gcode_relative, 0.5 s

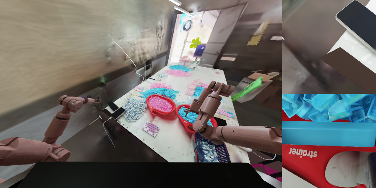R 471 -420 127, 0 -1 -100, -55 -83 0, 73. L 628 446 180, 73 2 -69, 2 -100 0, 81. Base. Camera 57 2 704, 80 1 -61, 0 -100 0

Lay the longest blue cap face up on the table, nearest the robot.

T1 G91 G1 X-82.9 Y103.5 Z-0.7 A0.5 B-0.4 C-0.5 S69.1
